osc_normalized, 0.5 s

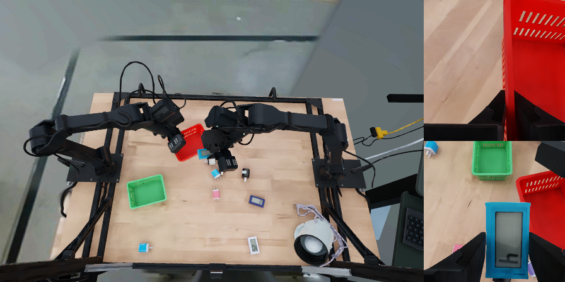R -1 45 255, -17 55 -82, 96 29 -1, 32. L 104 152 156, 10 -57 -82, -85 -48 23, 3. Camera -294 53 1046, 39 -2 -92, 2 -100 3

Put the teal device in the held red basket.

[0.310, 0.138, -0.118, 0.000, 0.000, 0.000, 1.00, 0.000, 0.000, 0.000, 0.000, 0.000, 0.000, 1.00]
